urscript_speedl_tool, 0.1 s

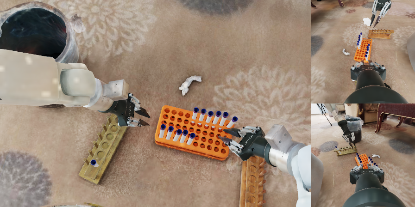R 185 1006 323, -53 71 46, 65 -1 76, 24. L -25 1056 382, 55 84 0, -5 3 -100, 24. Camera 1212, 0 92 38, 100 0 0

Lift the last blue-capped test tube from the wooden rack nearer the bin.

speedl(in_tool([0.000, 0.000, 0.000, 0.00, 0.00, 0.00]), a=5) # right
rq_move(192) # right
speedl(in_tool([-0.054, 0.065, -0.050, -0.07, -0.12, 0.14]), a=5) # left
rq_move(191) # left
